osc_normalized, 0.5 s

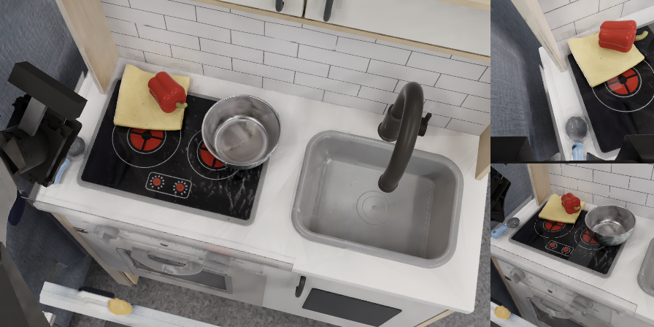R 319 190 125, 63 -6 -78, -29 -94 -17, 30. Camera 52 -166 937, 37 9 -93, 24 -97 0

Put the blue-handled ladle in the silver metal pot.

[0.004, 0.003, 0.005, 0.000, 0.000, 0.000, 0.19]
